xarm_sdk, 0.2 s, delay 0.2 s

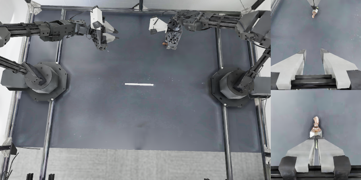R 233 -153 35, 0 0 -100, 100 -9 0, 0. L 198 117 141, 13 -85 -51, -99 -15 0, 27. Camera -226 18 899, 22 0 -98, 3 -100 1
right.set_servo_cartesian([233.2, -153.4, 34.8, 179.7, -0.2, 84.8])
right.set_gripper_position(0)
left.set_servo_cartesian([198.1, 117.0, 141.1, 179.8, -59.4, -81.0])
left.set_gripper_position(365)

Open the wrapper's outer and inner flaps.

right.set_servo_cartesian([233.0, -156.2, 23.9, 180.2, 0.2, 85.2])
left.set_gripper_position(382)
